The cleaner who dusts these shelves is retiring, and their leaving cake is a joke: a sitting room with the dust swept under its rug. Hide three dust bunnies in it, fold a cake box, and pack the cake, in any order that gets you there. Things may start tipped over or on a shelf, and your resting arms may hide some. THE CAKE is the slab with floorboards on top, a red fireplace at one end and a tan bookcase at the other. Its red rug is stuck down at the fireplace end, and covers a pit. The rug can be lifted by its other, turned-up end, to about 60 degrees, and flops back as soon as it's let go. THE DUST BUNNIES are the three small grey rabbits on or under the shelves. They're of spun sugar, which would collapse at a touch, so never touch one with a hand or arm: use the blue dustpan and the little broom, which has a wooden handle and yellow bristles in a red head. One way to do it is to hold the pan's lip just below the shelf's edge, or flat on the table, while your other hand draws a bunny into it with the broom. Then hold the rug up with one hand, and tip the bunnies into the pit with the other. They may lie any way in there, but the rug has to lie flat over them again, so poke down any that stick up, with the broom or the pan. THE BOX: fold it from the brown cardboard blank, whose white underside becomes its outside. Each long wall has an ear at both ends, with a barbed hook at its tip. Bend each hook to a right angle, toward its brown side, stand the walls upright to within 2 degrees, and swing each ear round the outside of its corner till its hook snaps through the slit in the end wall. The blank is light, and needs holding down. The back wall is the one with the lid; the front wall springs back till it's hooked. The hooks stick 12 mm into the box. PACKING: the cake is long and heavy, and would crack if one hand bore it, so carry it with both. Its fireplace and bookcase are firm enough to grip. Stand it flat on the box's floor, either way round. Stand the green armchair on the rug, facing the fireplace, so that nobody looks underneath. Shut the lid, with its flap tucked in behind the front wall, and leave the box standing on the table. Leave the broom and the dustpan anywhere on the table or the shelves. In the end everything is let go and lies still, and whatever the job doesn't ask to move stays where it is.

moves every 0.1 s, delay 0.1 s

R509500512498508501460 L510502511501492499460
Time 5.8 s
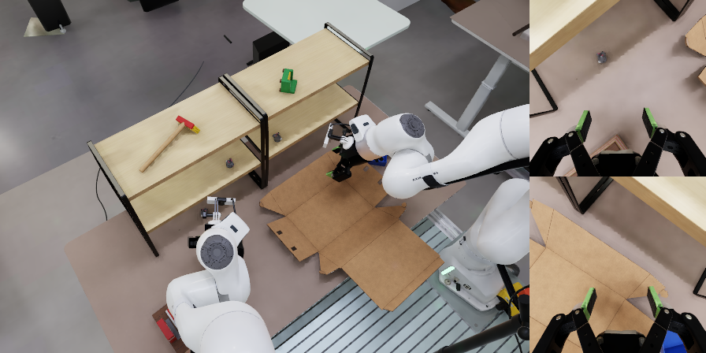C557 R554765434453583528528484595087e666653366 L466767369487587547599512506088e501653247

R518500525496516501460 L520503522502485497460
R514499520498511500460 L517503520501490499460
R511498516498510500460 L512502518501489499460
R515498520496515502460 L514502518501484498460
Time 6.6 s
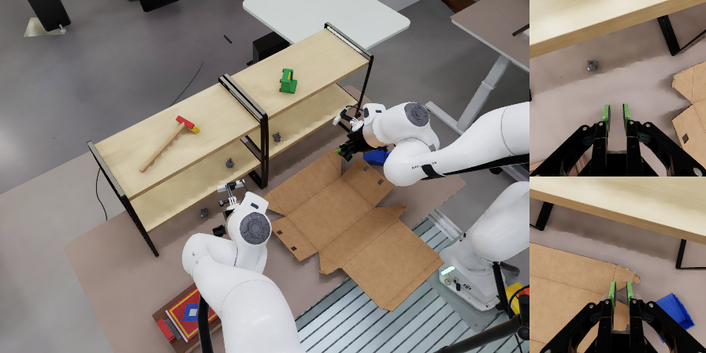C557 R567765452462585537563495577011e664653364 L480769384476587543590503544015e504654259

R511500517497510500488 L514501519500489499485
R512503518497513501500 L513504517501486498495
R513502520498511500500 L518504520501490499500
R504509509499505500500 L511505515501494500500
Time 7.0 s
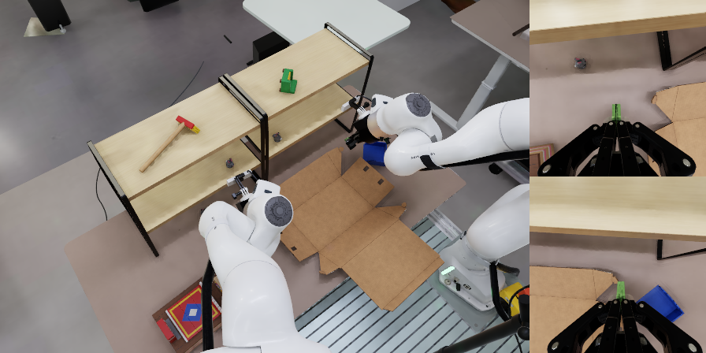C557 R573765460468586539575498566000e662653365 L488770392471587540582501557000e500656266

R498515501499502500500 L508508510501497499500
R500516502500502501500 L511508510500498500500
R500512503500502501500 L508505509500498500500
R500508501 L506503507
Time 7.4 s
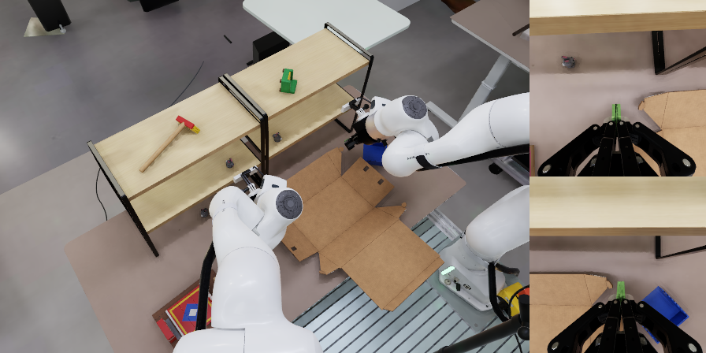C557 R573771460468587539577500564000e659653368 L491773396470587539580500560000e495657272

R499507501500501500500 L505504505500498500500
R499506502 L504503505
R500506501500501500500 L504503506
R500506501 L504503505501499500500
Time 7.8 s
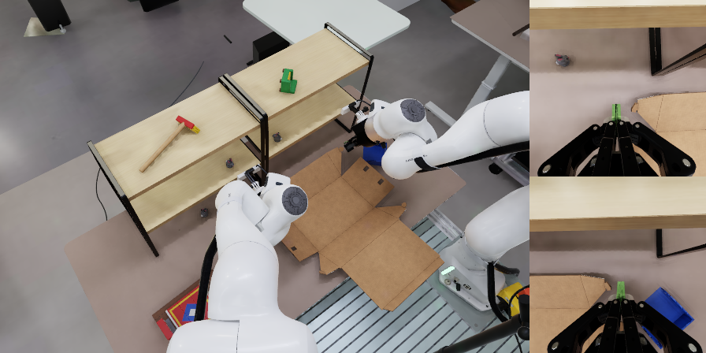C557 R573774460469587539578500563000e657653370 L494775397470587539579500562000e493659275

R499506501500501500500 L503504505
R499504501 L502502503
hold
hold
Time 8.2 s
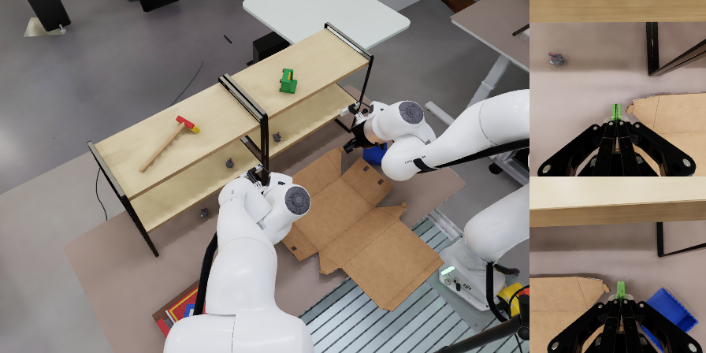C557 R573775460469587539578500562000e656653371 L495776399470587539578499562000e492659277

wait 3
R497499497 L503499502
R494499494 L506498504
R493499494 L507499505
R497499497 L504500504
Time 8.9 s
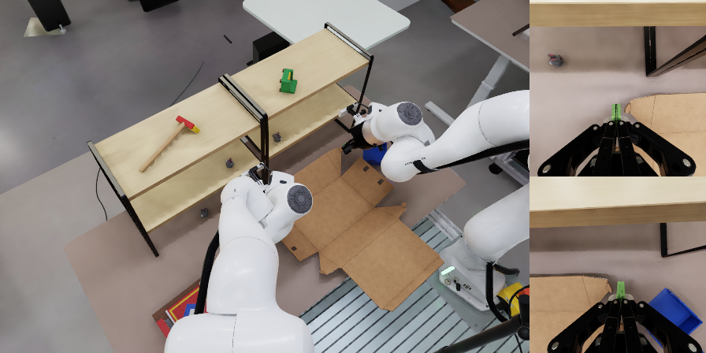C557 R571775459469587539578500562000e656653371 L496775400469587539578500562000e492660277

R498499497 L503501503
R497499496 L504500503
R495498494 L506499504
R496498495 L506499505
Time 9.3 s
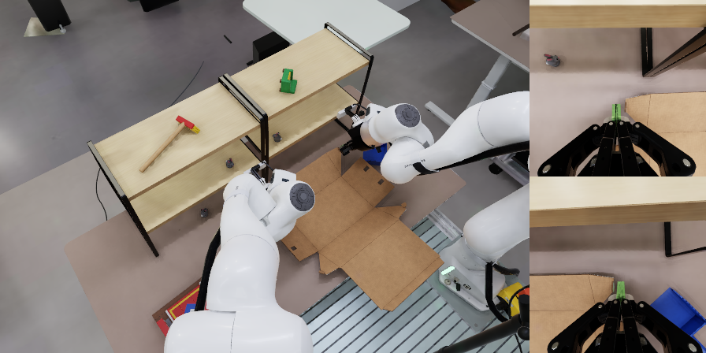C557 R569775457469587539578500562000e655653371 L498775401469587539578499562000e492660278

R498499497 L503500503
hold
hold
hold
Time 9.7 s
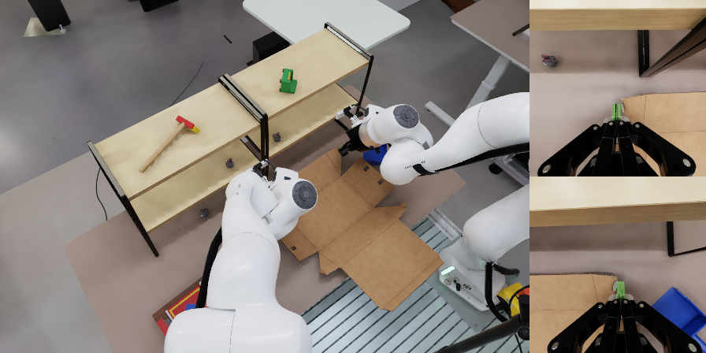C557 R568775457469587539578500562000e656653369 L498775402469587539578499562000e493660277

hold
R513496503499501499500 L495497488499500499500
R525492505 L490493477498500498500
R527484494497500497500 L499483471496500497500
R520480480495499496500 L512478474495500496500
R518481472493499495500 L524482473493500495500
